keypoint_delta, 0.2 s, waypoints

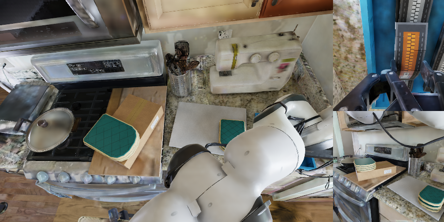R 444 788 317, 5 98 22, -99 1 16, 41. Camera 847, -13 83 54, 99 15 0

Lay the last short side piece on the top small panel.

R469425500477502500513500494
